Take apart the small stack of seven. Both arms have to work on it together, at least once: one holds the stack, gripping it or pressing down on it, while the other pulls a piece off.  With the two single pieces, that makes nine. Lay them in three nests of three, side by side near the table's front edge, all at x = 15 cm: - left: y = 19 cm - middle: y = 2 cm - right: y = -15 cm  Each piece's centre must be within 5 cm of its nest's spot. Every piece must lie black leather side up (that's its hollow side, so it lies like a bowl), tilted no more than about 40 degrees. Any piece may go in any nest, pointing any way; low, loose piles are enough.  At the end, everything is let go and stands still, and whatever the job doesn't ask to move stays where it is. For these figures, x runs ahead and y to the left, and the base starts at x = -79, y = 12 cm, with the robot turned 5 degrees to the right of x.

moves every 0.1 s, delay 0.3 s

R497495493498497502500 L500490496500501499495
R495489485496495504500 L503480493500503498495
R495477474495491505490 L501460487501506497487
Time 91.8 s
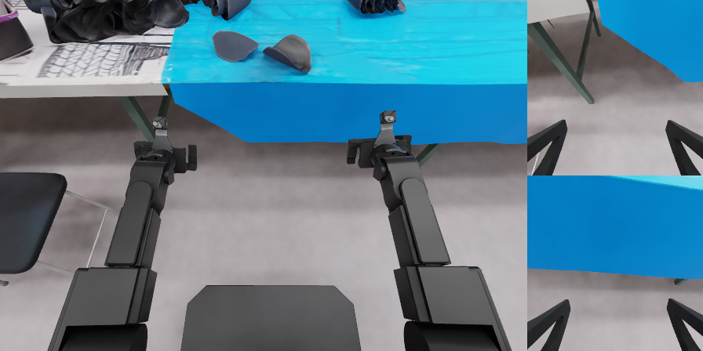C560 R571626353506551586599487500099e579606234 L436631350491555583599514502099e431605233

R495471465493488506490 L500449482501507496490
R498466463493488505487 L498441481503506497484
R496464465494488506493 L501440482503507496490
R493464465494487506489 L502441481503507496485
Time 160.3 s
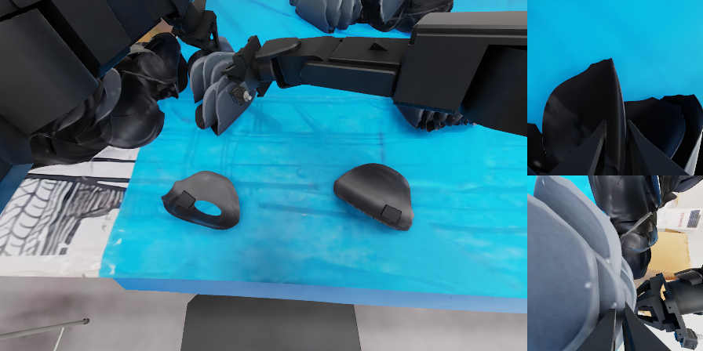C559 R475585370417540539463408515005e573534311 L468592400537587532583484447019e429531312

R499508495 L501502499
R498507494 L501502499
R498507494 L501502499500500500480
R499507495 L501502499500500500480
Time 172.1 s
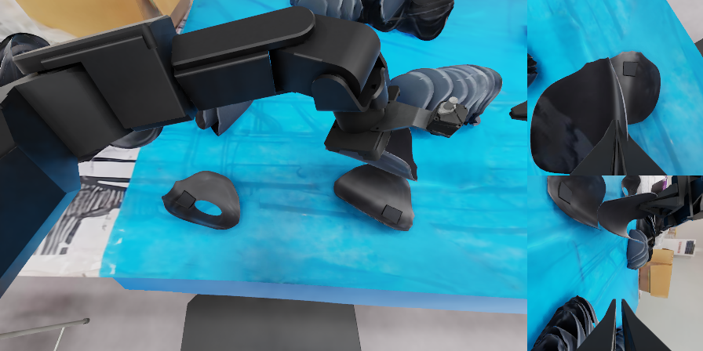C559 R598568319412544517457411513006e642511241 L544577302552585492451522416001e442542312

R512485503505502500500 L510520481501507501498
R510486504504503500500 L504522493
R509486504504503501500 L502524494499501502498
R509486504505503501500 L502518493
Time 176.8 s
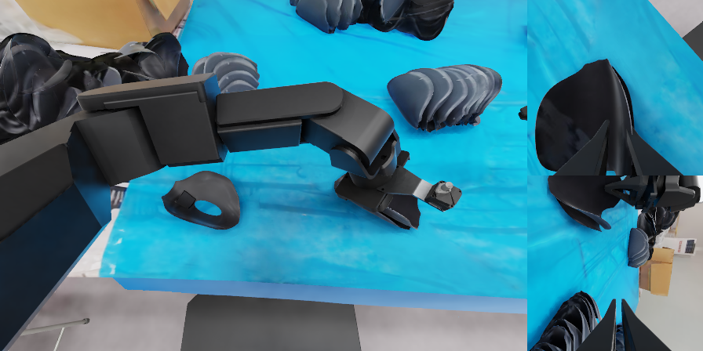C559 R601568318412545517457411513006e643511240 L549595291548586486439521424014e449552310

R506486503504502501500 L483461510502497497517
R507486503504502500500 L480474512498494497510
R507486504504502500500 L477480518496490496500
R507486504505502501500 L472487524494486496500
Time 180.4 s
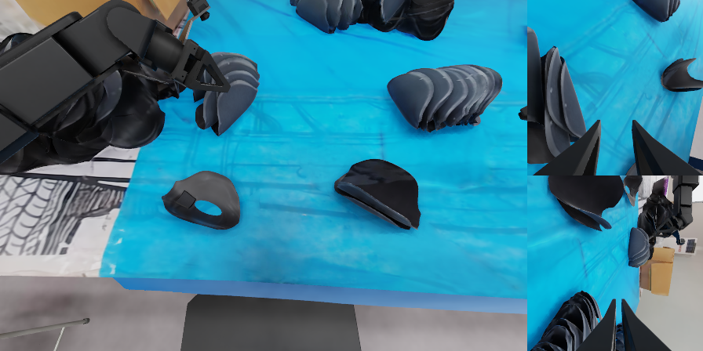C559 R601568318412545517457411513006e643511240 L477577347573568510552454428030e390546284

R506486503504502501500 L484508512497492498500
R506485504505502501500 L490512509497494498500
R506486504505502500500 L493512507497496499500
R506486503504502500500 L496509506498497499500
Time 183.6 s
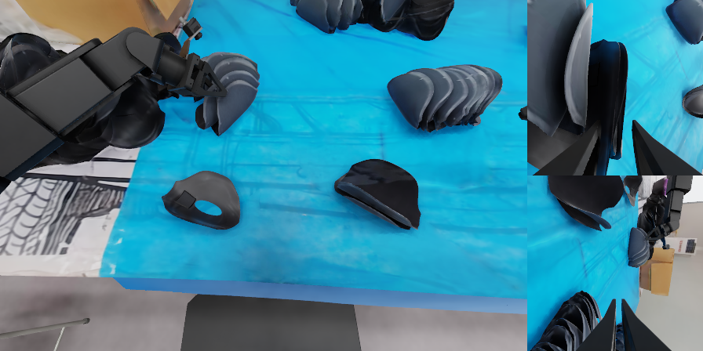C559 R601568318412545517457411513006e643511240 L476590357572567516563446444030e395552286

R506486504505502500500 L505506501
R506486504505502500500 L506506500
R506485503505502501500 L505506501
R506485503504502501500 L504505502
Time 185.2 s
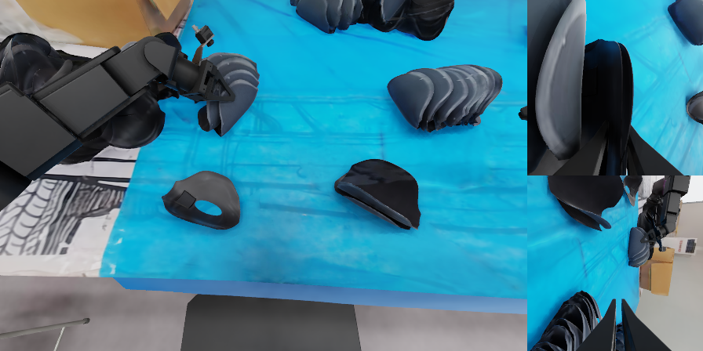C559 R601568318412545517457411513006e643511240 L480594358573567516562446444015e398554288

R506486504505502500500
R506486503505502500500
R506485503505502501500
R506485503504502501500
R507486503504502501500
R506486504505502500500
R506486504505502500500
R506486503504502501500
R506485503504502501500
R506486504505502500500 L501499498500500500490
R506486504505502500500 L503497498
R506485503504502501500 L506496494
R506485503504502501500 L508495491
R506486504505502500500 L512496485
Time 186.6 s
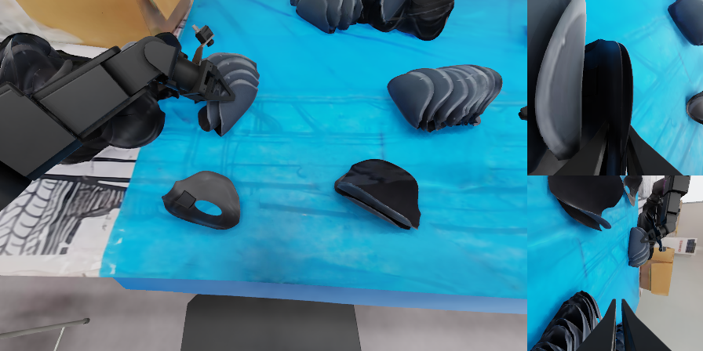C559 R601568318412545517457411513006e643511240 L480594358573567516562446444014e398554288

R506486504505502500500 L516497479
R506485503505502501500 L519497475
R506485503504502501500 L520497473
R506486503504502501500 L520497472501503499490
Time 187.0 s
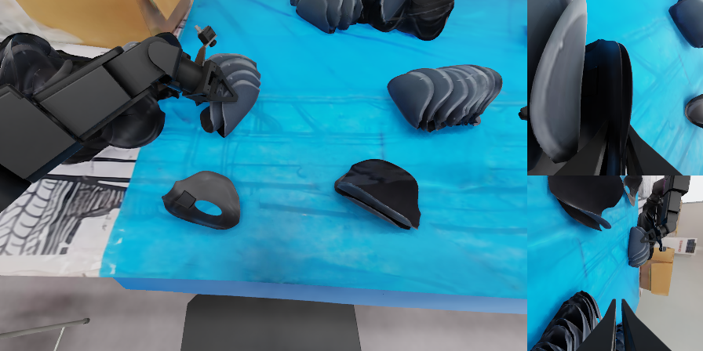C559 R601568318412545517457411513006e643511240 L482594356572567517564446446014e398555288

R506486504505502500500 L520497472500503499490
R506486503505502500500 L514497479
R506485503504502501500 L513497481501503500490
R506485503504502501500 L512497483
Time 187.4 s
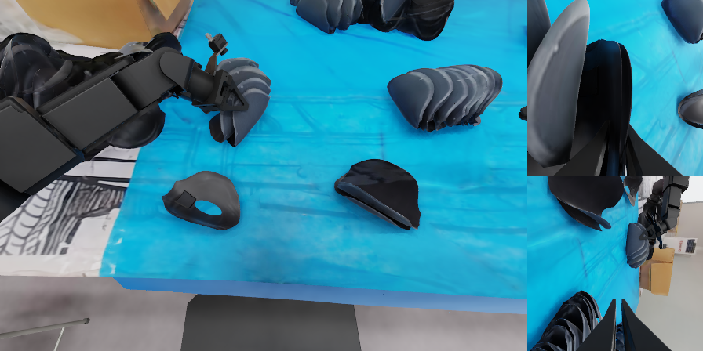C559 R601568318412545517457411513006e643511240 L489594349572567518564445446014e398557286

R506486504505502500500 L513497481
R506486504505502500500 L510497485
R506485503505502501500 L508497487e501506496
R506485503504502501500 L508497488e501506497
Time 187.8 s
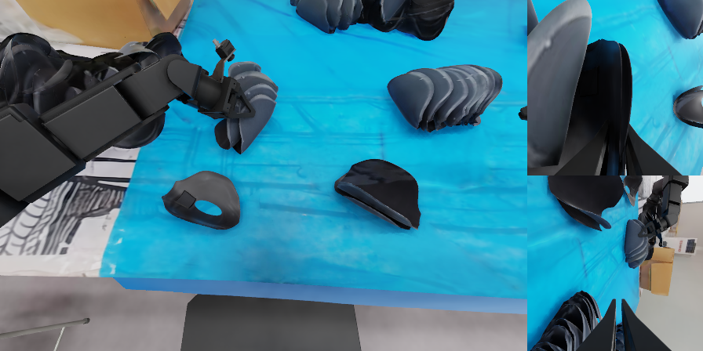C559 R601568318412545517457411513006e643511240 L492594344572567518564446445013e398558285

R506486503504502501500 L510497486
R506486504505502500500 L511497486
R506486504505502500500 L510497488500503499490
R506485503504502501500 L510497488500503499490
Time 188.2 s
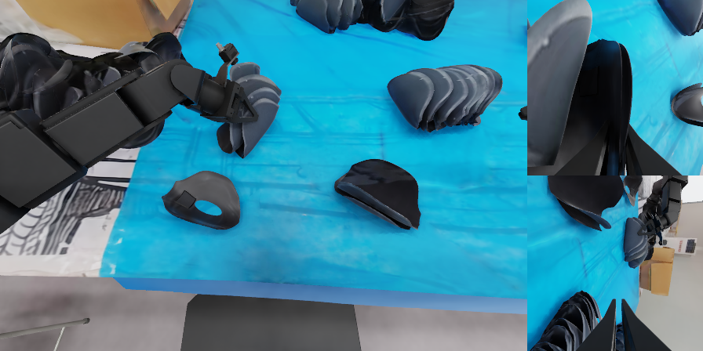C559 R601568318412545517457411513006e643511240 L494594342571568518564447445013e398560285

R506485503504502501500 L510497488
R506486504505502500500 L509497489
R506486504505502500500 L508497490
R506485503505502501500 L506497492
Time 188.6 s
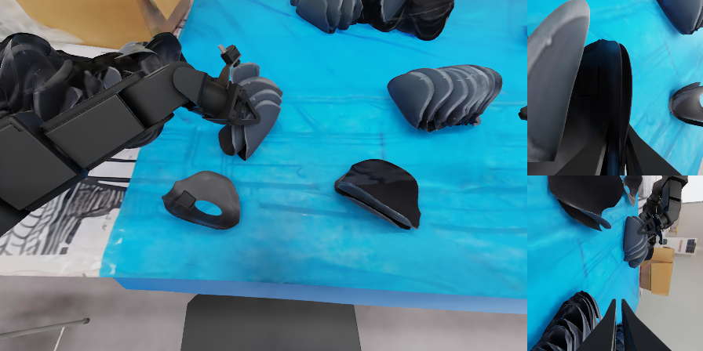C559 R601568318412545517457411513006e643511240 L495594340571568518564446445013e398560284

R506485503504502501500 L506497492
R506486503504502501500 L506497493
R506486503505502500500 L506497493
R506486504505502500500 L506497493
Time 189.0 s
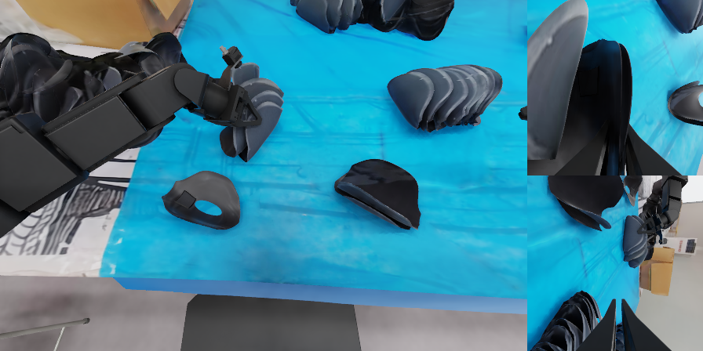C559 R601568318412545517457411513006e643511240 L495594340572567518564446445013e399560284

R506485503504502501500 L506497493
R506485503504502501500 L506497493
R506486503505502500500 L505497495
R506486504505502500500 L502498498
R506485503505502501500 L501498500
R506485503504502501500 L500498500
R506486503504502501500 L500498500
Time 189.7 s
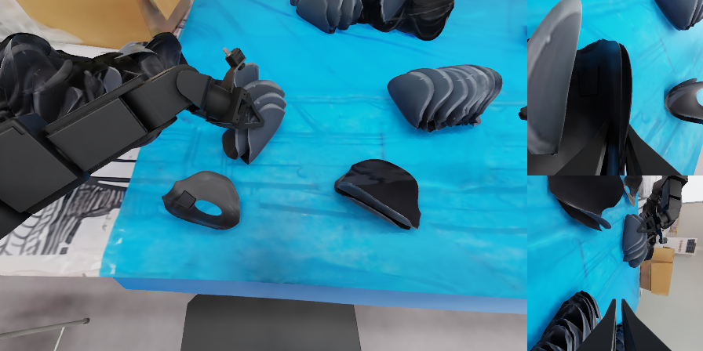C559 R601568318412545517457411513006e643511240 L497594338572567516563446444013e399561284

R506486504505502500500 L500498500
R506486504505502500500 L500498501
R506485503504502501500 L500498501
R506485503504502501500 L500498501
R506486504505502500500 L500498501
R506486504505502500500 L500498501
R506485503505502501500 L500498501
R506485503504502501500 L500496502496500498490
R506486503504502501500 L500493504492500497490
R506486504505502500500 L501490508487499497490
R506486504505502500500 L501489513483498497490
R506485503504502501500 L506489509486498497490
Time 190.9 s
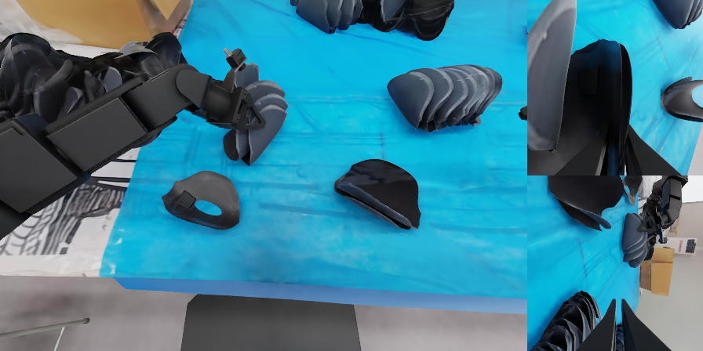C559 R601568318412545517457411513006e643511240 L498592336574566511560441446013e400561285

R506485503504502501500 L510491503489497497490
R506486504505502500500 L514493493493499498490
R506486504505502500500 L516495489497500500490
R506485503505502501500 L515496487498501500490
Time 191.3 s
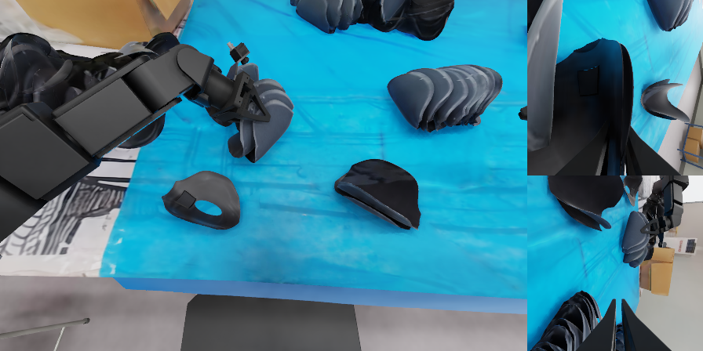C559 R601568318412545517457411513006e643511240 L500589336577564499558429459013e403561288

R506485503504502501500 L514496487
R506486503504502501500 L509497492
R506486504505502500500 L507497493e504506499
R506486504505502500500 L507499493e504507498
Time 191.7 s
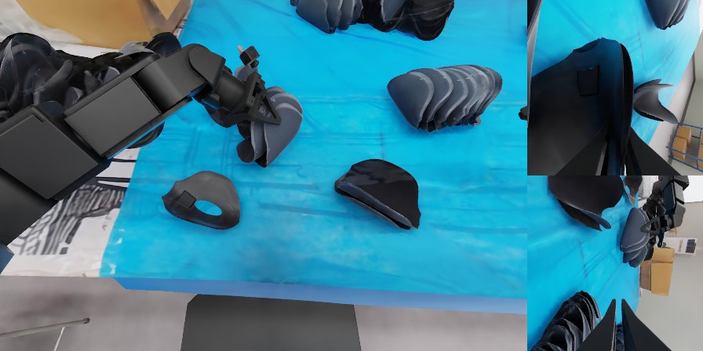C559 R601568318412545517457411513006e643511240 L506587332577563496558427464013e405562289

R506485503504502501500 L507499493
R506485503504502501500 L503498497
R506486504505502500500 L503498498
R506486504505502500500 L504499497
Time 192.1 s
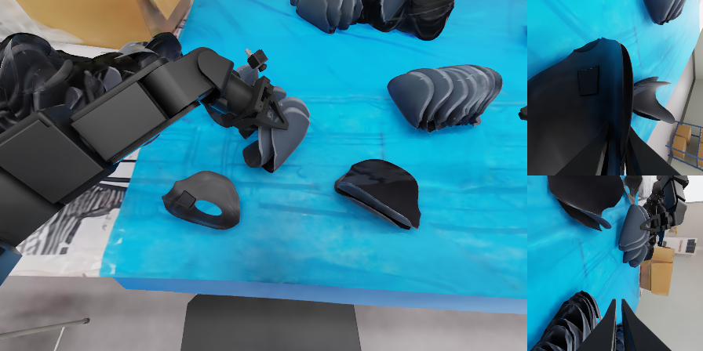C559 R601568318412545517457411513006e643511240 L509587329577563495558427464013e407564289

R506485503505502501500 L504499496
R506485503504502501500 L502500498
R506486503504502501500
R506486504505502500500
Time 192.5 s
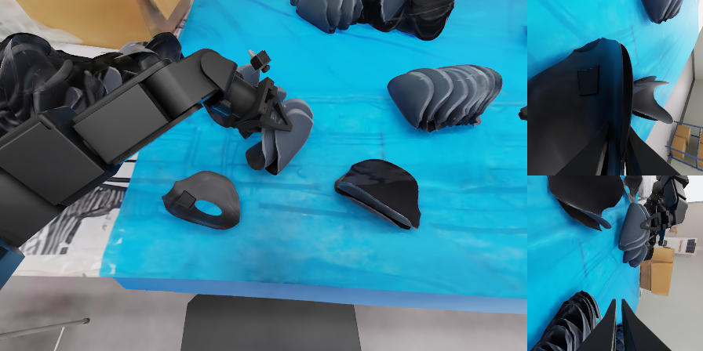C559 R601568318412545517457411513006e643511240 L510586327578563496557427464013e408564289

R506486504505502500500
R506485503505502501500
R506485503504502501500
R506486503504502501500
R506486504505502500500
R506486504505502500500
R506485503504502501500
R506485503504502501500
R506486504505502500500
R506486504505502500500
R506485503505502501500 L500496500501501500490
R506485503504502501500 L500492499502502499490
R506486503504502501500 L499485497505505499490
R506486504505502500500 L498478495507508499490
R506486504505502500500 L496482493511511500490
R506485503504502501500 L493487495514513500490
R506485503504502501500 L492494492513514501490
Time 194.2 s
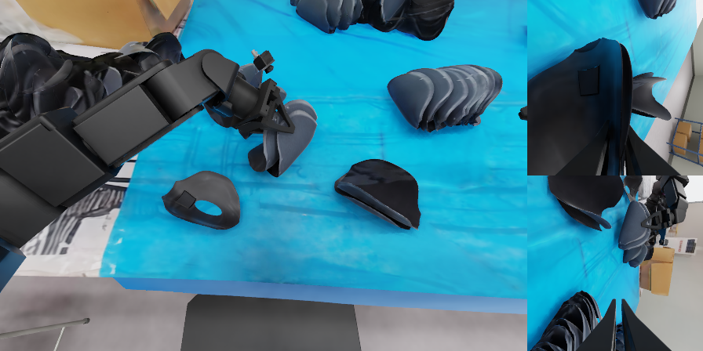C559 R601568318412545517457411513006e643511240 L511585325578562493555427460013e408564289

R506486504505502500500 L493497492513514501490
R506486504505502500500 L493495493514514500490
R506485503505502501500 L492495495514513500490
R506485503504502501500 L492497495513513501490
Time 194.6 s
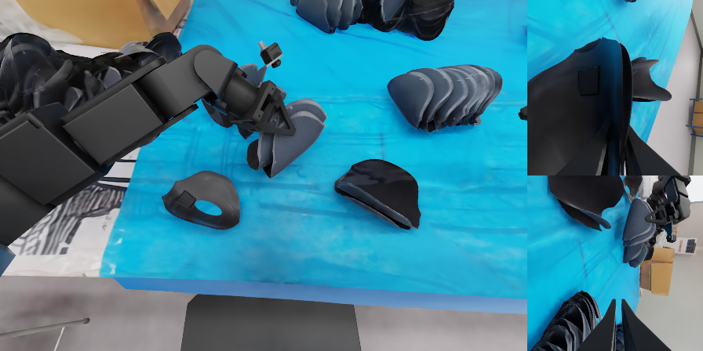C559 R601568318412545517457411513006e643511240 L511582321577562489543435438013e406562289

R506486503504502501500 L493497495513513501490
R506486504505502500500 L493497496513513501490e497495501
R506486504505502500500 L491497497513513501490e497495501
R506485503504502501500 L492498497512512500490
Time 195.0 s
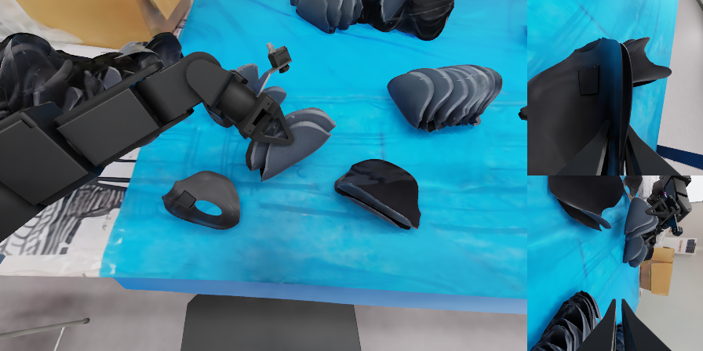C559 R601568318412545517457411513006e643511240 L510581315575564483524449417013e404560289

R506485503504502501500 L492498499512512500490
R506485504505502500500 L491499499512512501490
R506486504505502500500 L492498500513512501490
R506485504505502501500 L492498498513512501490
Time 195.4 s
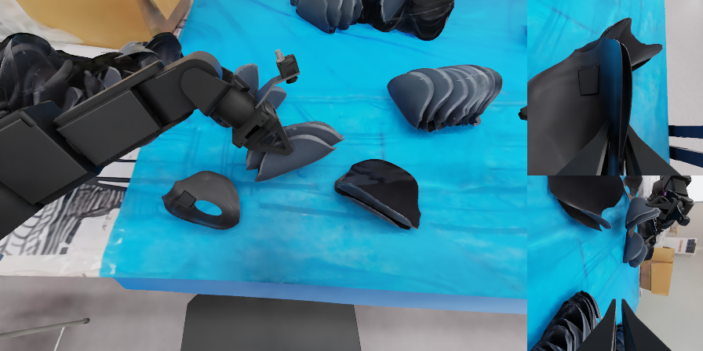C559 R601568318412545517457411513006e643511240 L509581310572566479504465406013e404560289

R506485503505502501500 L492499498513512501490
R506486503504502500500 L492498497513513501490
R506486503504502500500 L492497497513513501490
R506485504505502501500 L493496497513513500490
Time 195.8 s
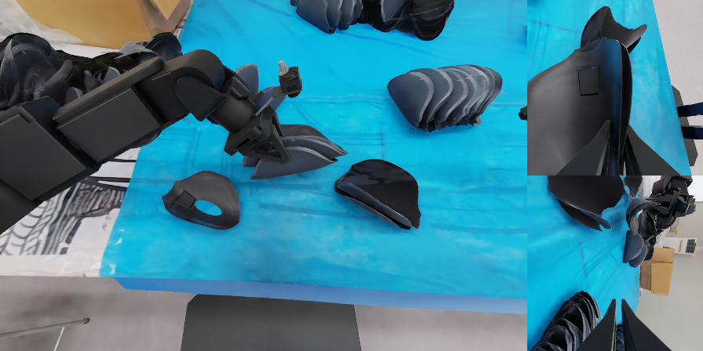C559 R601568318412545517457411513006e643511240 L507582307568569477487480403013e404558290

R506485504505502501500 L495495496513513500490
R506485503505502501500 L495495495513513500490
R506486503504502500500 L496494493513514499490
R506486503504502500500 L498494491513515499490
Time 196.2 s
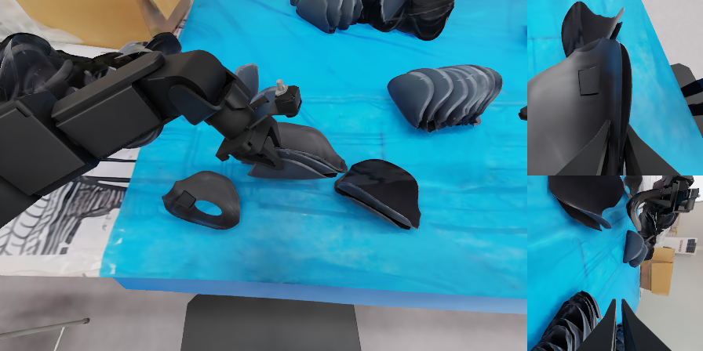C559 R601568318412545517457411513006e643511240 L505582304564573476468497405013e404557291

R506485504505502501500 L499495491514515499490
R506485504505502501500 L499496492514515499490
R506486503505502500500 L498496492513515498490
R506486503505502500500 L499498492513515498490
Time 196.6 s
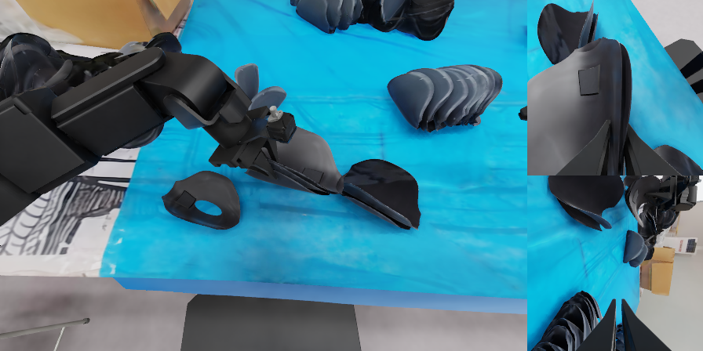C559 R601568318412545517457411514006e643511240 L503584300559577476450512414013e404557292

R506485503504502501500 L499500490513514498490
R507485503504502501500 L500506489511513498490
R507485504505502500500 L500512488508512498490
R506486504505502500500 L501516492505507498490
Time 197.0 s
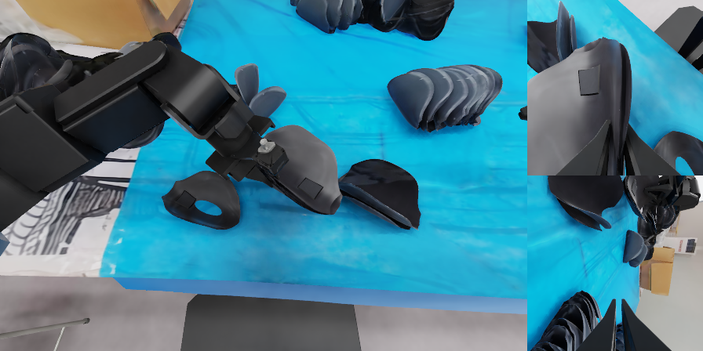C559 R601568318412545518457411513006e643511240 L502585297554581480433528431013e406558292

R506485504505502501500 L501515495502503498490
R506485503505502501500 L500513496e500510492
R506486504505502501500 L501507500e497498499
R506486503504502500500 L498505501
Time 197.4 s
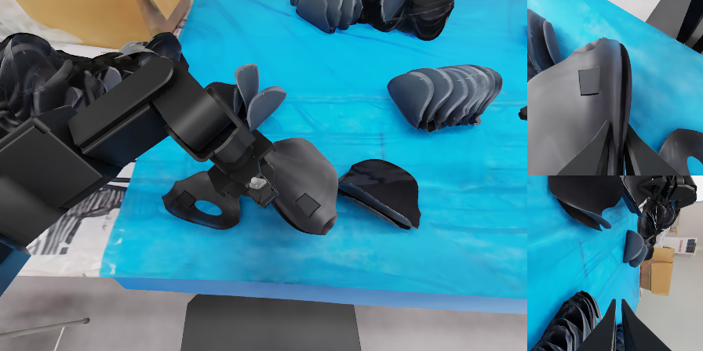C559 R601568318412545517457411513006e643511240 L501591294552583481425535445012e409566289

R506486503504502500500 L496508501
R506485503505502501500 L498508500
R506485504505502501500 L499508501e495496500
R506486503504502500500 L500506501e495491503
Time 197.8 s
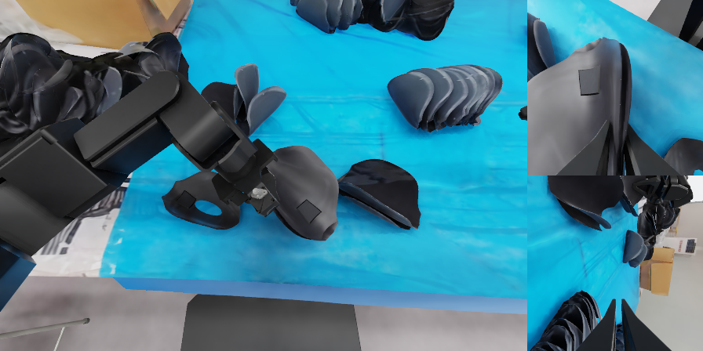C559 R601568318412545517457411513006e643511240 L502595293553583481425536445012e410569287

R506486503504502500500 L495503500
R506485504505502501500 L495501504503501501490
R506485504505502501500 L497501505503501501490
R506486503505502501500 L498500503e494487506
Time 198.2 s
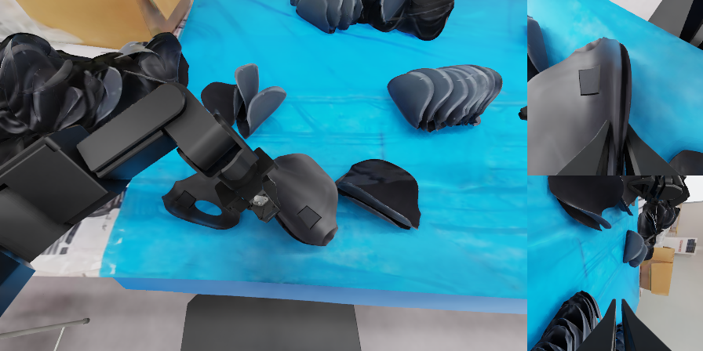C559 R601568318412545517457411513006e643511240 L503599292554581479425536444012e409570286

R506486503505502500500 L499499503e494486506
R506486503504502500500 L494499501
R506486503504502501500 L494499502
R507485504505502501500 L495499502
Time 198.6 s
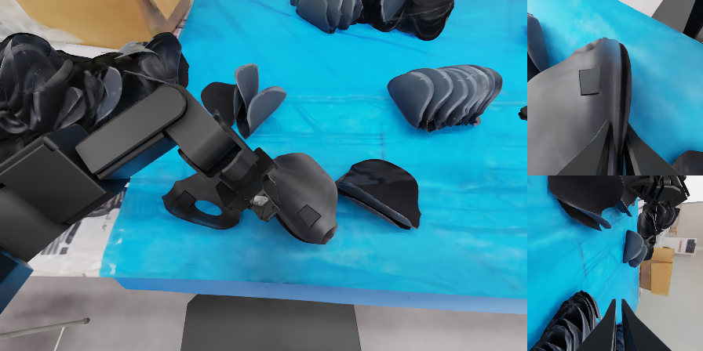C559 R601568318412545517457411513006e643511240 L503600293555581480425537444012e409569286

R506486504505502500500 L495499502
R506486503504502500500 L495499502
R506485503504502501500 L495499502
R506485504505502501500 L495499502
R506486504505502500500 L495499503
R506486503505502500500 L497500502
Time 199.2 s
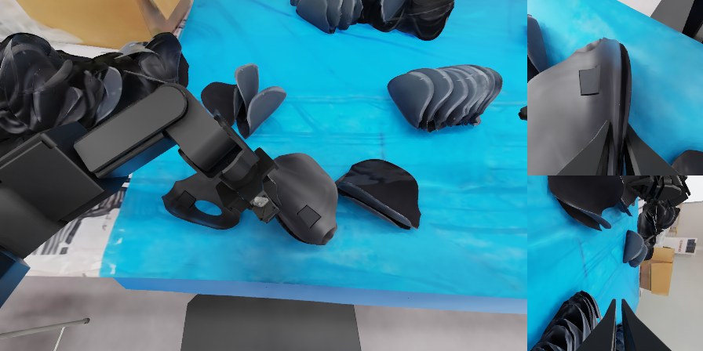C559 R601568318412545517457411513006e643511240 L503600292554582481425537445012e408568287

R506485503504502501500 L498500502
R506485503504502501500
R506486504505502500500
R506486504505502500500
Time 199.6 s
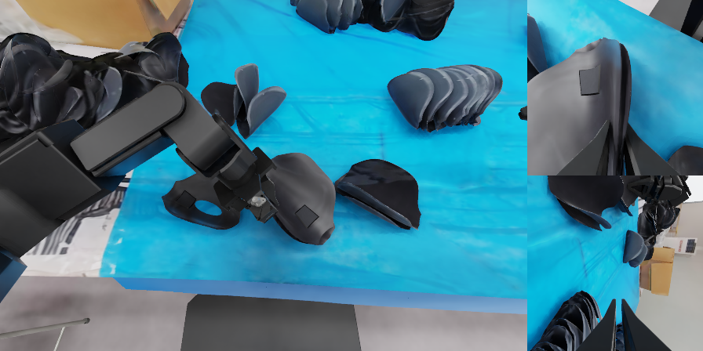C559 R601568318412545517457411513006e643511240 L502600293553582480424536445012e408567287

R506485503505502501500
R506485503505502501500
R506486503504502501500
R506486503504502500500
R506486503505502500500 L500500501500500500514
R506485503505502501500 L500500501500500500512
R507485503504502501500 L500500501500499500510
R507486503504502501500
R506486504505502500500
R506486504505502500500 L502499500
R506485503504502501500 L503499500
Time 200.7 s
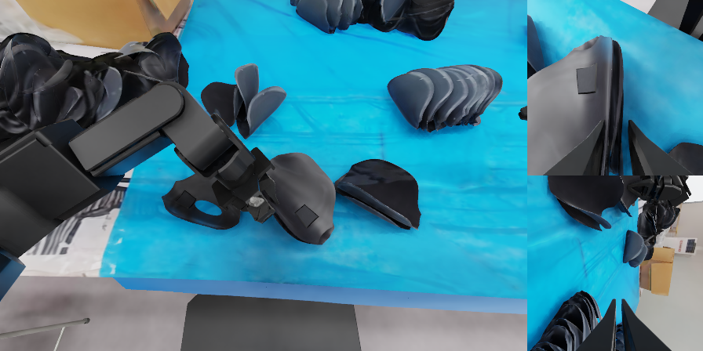C559 R601568318412545517457411513006e643511240 L501600293553583481424536446023e407567287

R506485503504502501500 L502499499
R506486504505502500500 L498493501
R506486504505502500500 L494488502
R506485503505502501500 L487476506
R506485503505502501500 L484467506e479452514
R506486503504502501500 L485466511502499500500e479446514
